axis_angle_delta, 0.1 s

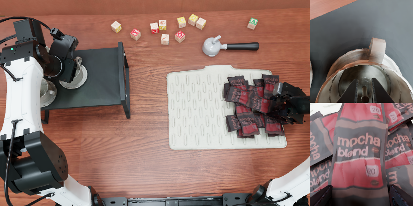R 308 -347 67, 24 59 -77, 92 -38 -1, 56. L 411 312 187, 36 -14 -92, -35 -94 0, 13. Camera 25 36 895, 35 2 -94, -3 -100 -3

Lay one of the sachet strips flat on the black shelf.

right position: 0.6 -0.5 2.4; rotation: -0.62 -0.79 0.00 2.5; gripper: 1.5
left position: 0.1 0.0 2.9; rotation: -0.07 -0.85 -0.53 1.0; gripper: 1.2
